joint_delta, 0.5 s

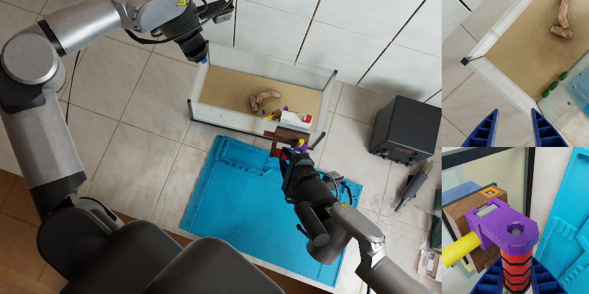R joints -77 -56 88 -113 -30 26 76, 422 44 97, 43 62 -65, -64 -29 -71, 24. L joints -102 84 -95 -77 -65 -73 -82, 461 356 210, 17 -15 -97, -34 -94 8, 34. Camera 127 12 1055, 21 17 -96, 64 -77 0

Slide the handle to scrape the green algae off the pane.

R490495509503484495493515 L500500500500500500500501
